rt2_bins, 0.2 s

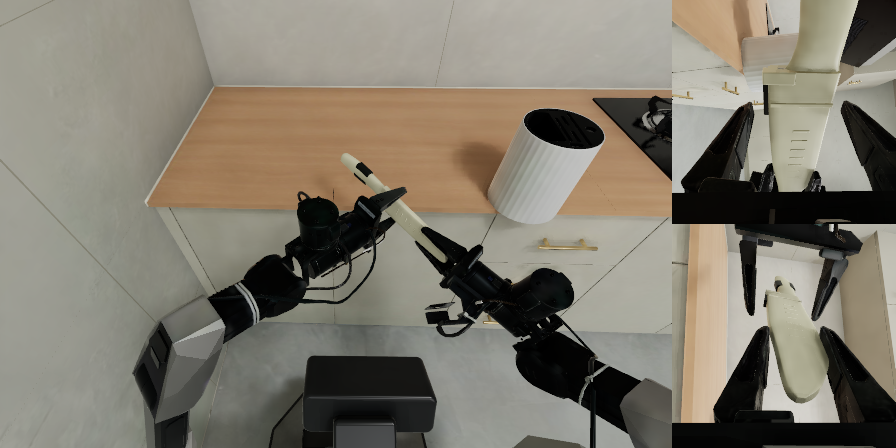R 287 -126 318, 68 71 20, -25 -3 97, 43. L 351 -82 330, 61 -79 -2, -6 -8 99, 74. Camera -64 20 753, 66 1 -75, 0 -100 -1

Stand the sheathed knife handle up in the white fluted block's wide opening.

0 128 128 128 128 129 128 255 128 128 128 128 127 128 176
